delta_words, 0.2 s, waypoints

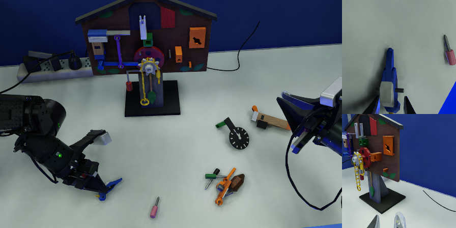R 224 430 435, -70 -8 71, 71 0 70, 14. L -152 595 333, 61 78 -14, 65 -59 -48, 23. Camera 618, 0 73 68, 100 0 0

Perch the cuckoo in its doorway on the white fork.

R right 0 tipaway 0 close 1 L down 1 close 23
